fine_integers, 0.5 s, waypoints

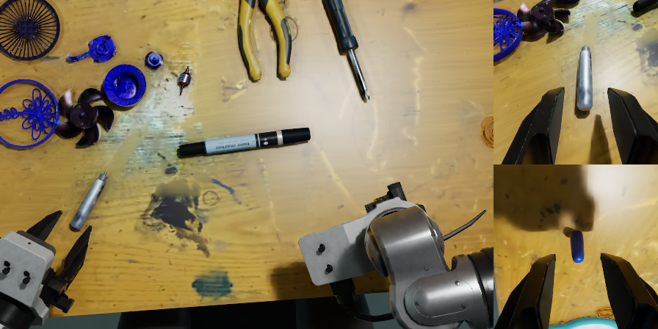R 129 -171 42, 4 -16 -99, 96 28 0, 34. L 150 173 33, 71 -42 -57, -51 -86 0, 33. Camera 155 -5 721, 7 -2 -100, -7 -100 2
12889,-17065,4190,18027,24026,-1555,3366,14997,17306,3281,24949,-6872,13035,3271

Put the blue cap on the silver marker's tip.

12924,-17623,2087,18075,24013,-1692,3434,16658,16179,1010,25008,-7038,12884,3418
